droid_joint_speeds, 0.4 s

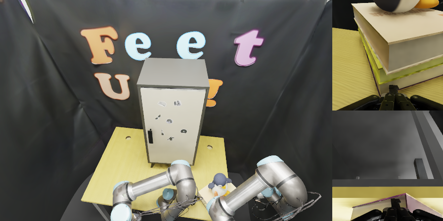R joints 30 -49 120 -114 -65 -160, 360 -452 27, 2 79 -62, -100 2 -1, 0. L joints 19 -21 130 -253 -92 -179, 299 -156 23, 24 -78 -58, -96 -29 0, 0. Camera -285 6 1500, 72 11 -68, 15 -99 -1

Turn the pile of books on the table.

[-0.14, -0.04, 0.14, -0.13, 0.04, 0.04, 1.00, 0.14, -0.04, -0.06, 0.14, -0.20, 0.13, 1.00]
